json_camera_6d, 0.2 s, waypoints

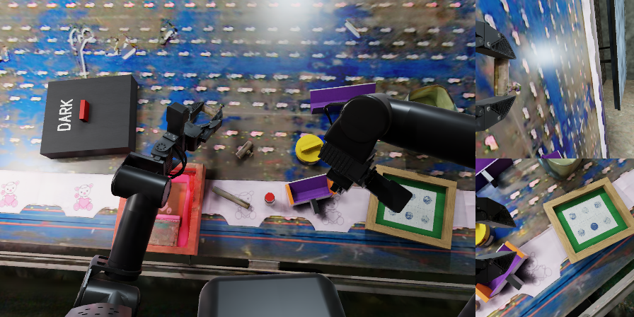R 275 50 858, 29 20 94, -61 79 2, 38. L -80 -145 1026, 45 -60 67, 88 43 -20, 57. Camera 1015, -8 -29 -95
{"right": {"position": [0.275, 0.050, 0.858], "rotation": [0.739, 0.576, -0.350, -0.608, 0.794, 0.023], "gripper": 0.038}, "left": {"position": [-0.080, -0.145, 1.026], "rotation": [0.170, -0.675, -0.718, 0.878, 0.434, -0.201], "gripper": 0.057}}

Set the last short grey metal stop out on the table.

{"right": {"position": [0.275, 0.050, 0.858], "rotation": [0.742, 0.573, -0.348, -0.605, 0.796, 0.022], "gripper": 0.040}, "left": {"position": [0.021, -0.180, 1.049], "rotation": [0.254, -0.617, -0.745, 0.756, 0.607, -0.245], "gripper": 0.016}}
